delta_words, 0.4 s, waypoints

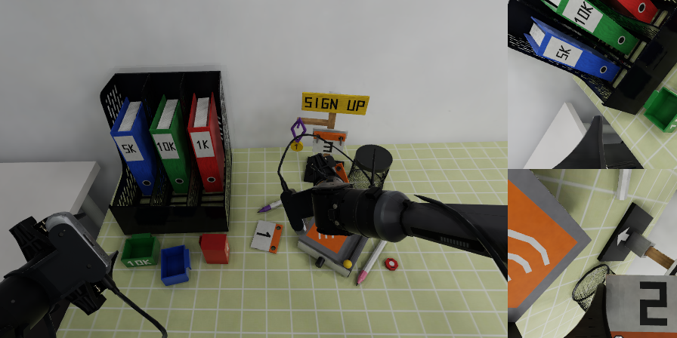R 135 482 381, 19 67 72, -34 -64 69, 71. L -261 381 211, 2 54 84, 52 71 -47, 69. Camera 591, -3 74 67, 100 5 0

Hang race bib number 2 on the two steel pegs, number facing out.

R right 8 up 12 away 24 tipaway 1 ccw 20 tipright 30 close 6 L right 0 tipaway 0 close 1
